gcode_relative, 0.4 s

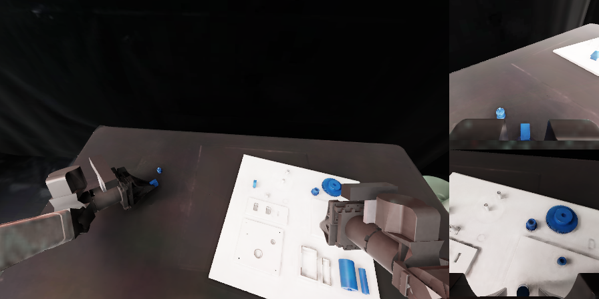R 354 -220 56, 71 6 -71, 9 -100 0, 41. L 463 280 18, 67 -68 -28, -71 -70 1, 9. Camera 192 55 550, 63 0 -78, 4 -100 2

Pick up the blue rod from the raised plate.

T1 G91 G1 X-0.7 Y0.1 Z-1.0 A-0.1 B0.2 C0.0 S40.3
T2 G91 G1 X0.2 Y0.1 Z-0.1 A0.0 B0.0 C0.0 S0.0
